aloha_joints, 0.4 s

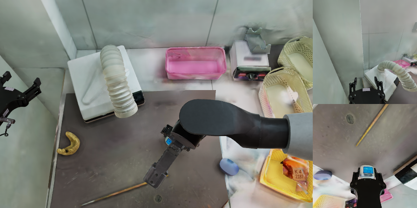R joints 74 33 -95 -110 -20 26 73, 360 -52 37, 19 7 -98, 58 80 17, 54. L joints 5 13 -32 -125 -2 48 -47, 465 323 231, 93 -27 -27, -28 -96 -2, 71. Camera 118 16 790, 43 -2 -90, -5 -100 0
[0.084, 0.228, -0.566, -2.178, -0.037, 0.836, -0.818, 1.00, 1.291, 0.578, -1.660, -1.927, -0.357, 0.456, 1.280, 0.76]

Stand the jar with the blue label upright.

[0.084, 0.228, -0.566, -2.178, -0.037, 0.836, -0.818, 1.00, 1.465, 0.423, -1.875, -1.906, -0.394, 0.407, 1.333, 0.17]
